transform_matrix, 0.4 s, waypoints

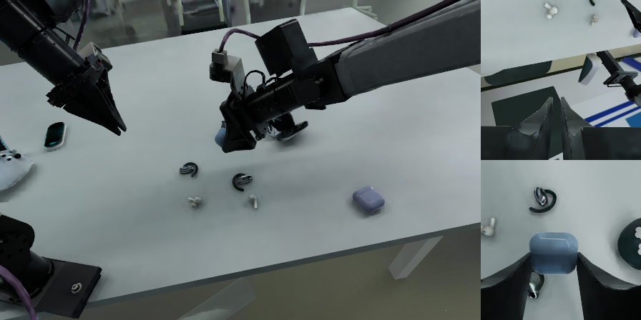R 307 130 83, 1 87 -49, 100 -5 -6, 45. L 194 269 202, 7 -44 -90, 50 -76 41, 8. Camera -85 -7 427, 68 21 -70, 19 -98 -10
right matrix: 0.074 0.997 0.010 0.307 0.487 -0.046 0.872 0.130 0.870 -0.060 -0.489 0.083; gripper: 0.045
left matrix: 0.864 0.499 0.067 0.194 0.475 -0.763 -0.439 0.269 -0.168 0.411 -0.896 0.202; gripper: 0.008

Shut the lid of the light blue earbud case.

right matrix: 0.335 0.920 0.206 0.345 0.686 -0.388 0.615 0.019 0.646 -0.064 -0.761 0.082; gripper: 0.028
left matrix: 0.861 0.506 0.057 0.192 0.476 -0.761 -0.441 0.269 -0.180 0.407 -0.896 0.199; gripper: 0.009
